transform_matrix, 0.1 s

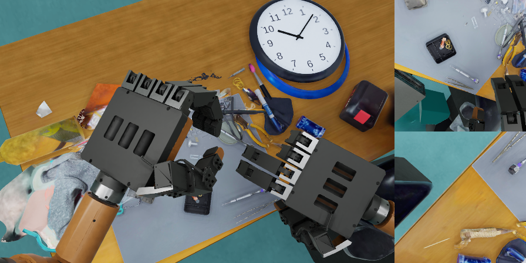R 519 -76 115, 15 5 -99, -92 -36 -16, 91, tips -96 -65 157, -132 -159 152, -108 -179 150, -38 -90 42, -19 -109 35. L 588 58 251, -11 -71 -70, 99 -3 -13, 33, tips -96 78 145, -91 108 145, -68 126 143, -37 90 42, -19 109 35. Camera 444 150 760, 29 -12 -95, -10 -99 10
right matrix: 0.365 -0.919 0.147 0.519 -0.931 -0.362 0.052 -0.076 0.006 -0.156 -0.988 0.115; gripper: 0.091; thumb: -0.096 -0.065 0.157; index: -0.132 -0.159 0.152; middle: -0.108 -0.179 0.150; ring: -0.038 -0.090 0.042; little: -0.019 -0.109 0.035
left matrix: -0.067 0.991 -0.114 0.588 0.704 -0.034 -0.710 0.058 -0.707 -0.128 -0.695 0.251; gripper: 0.033; thumb: -0.096 0.078 0.145; index: -0.091 0.108 0.145; middle: -0.068 0.126 0.143; ring: -0.037 0.090 0.042; little: -0.019 0.109 0.035

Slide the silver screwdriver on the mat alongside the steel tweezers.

right matrix: 0.365 -0.920 0.145 0.518 -0.931 -0.361 0.054 -0.083 0.003 -0.155 -0.988 0.127; gripper: 0.090; thumb: -0.096 -0.065 0.156; index: -0.132 -0.158 0.152; ring: -0.038 -0.091 0.042; little: -0.018 -0.109 0.035
left matrix: -0.066 0.991 -0.114 0.588 0.703 -0.034 -0.710 0.058 -0.708 -0.127 -0.695 0.252; gripper: 0.032; middle: -0.068 0.125 0.142; ring: -0.037 0.091 0.043; little: -0.019 0.110 0.035
